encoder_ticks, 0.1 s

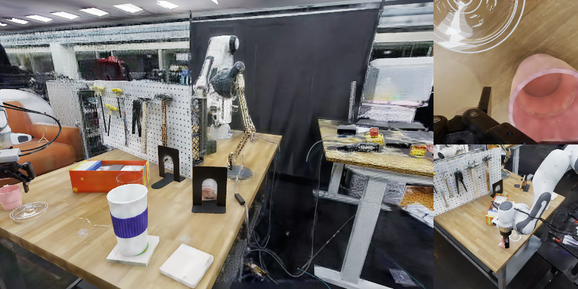R joints 40 30 9 -125 -10 155 2, 354 427 45, 0 0 -100, -81 58 0, 88. Camera 120 -478 438, 84 45 -30, 47 -88 3
2505,2391,2155,627,1929,3813,2070,88

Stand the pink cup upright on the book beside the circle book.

2504,2386,2156,623,1930,3811,2070,88
